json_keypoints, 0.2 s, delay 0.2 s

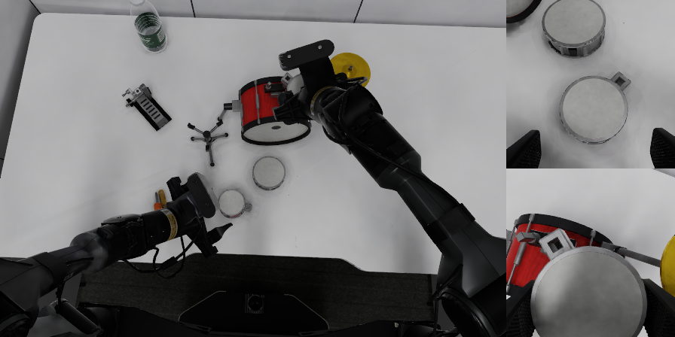R 421 -58 217, 53 17 -83, 38 -92 6, 67. L 231 101 62, 35 -53 -77, -84 -55 -1, 75. Camera 100 16 864, 27 2 -96, 6 -100 0
{"right": {"points": [357.4, -77.4, 316.5, 404.2, -17.6, 214.1, 437.4, -97.5, 219.2]}, "left": {"points": [188.7, 165.3, 153.6, 191.3, 75.2, 61.2, 271.1, 127.2, 61.8]}}

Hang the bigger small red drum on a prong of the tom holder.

{"right": {"points": [356.7, -78.3, 310.8, 411.9, -37.6, 209.6, 429.4, -80.5, 212.6]}, "left": {"points": [188.7, 165.4, 153.6, 191.2, 75.2, 61.1, 271.2, 127.3, 61.8]}}
